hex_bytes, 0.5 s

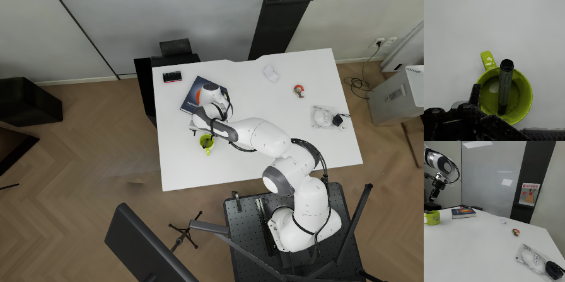R -39 1289 311, -12 89 -45, -97 0 26, 88. Camera 1469, 1 98 22, 100 -1 0

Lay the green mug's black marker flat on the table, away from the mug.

7F7804801800800800000
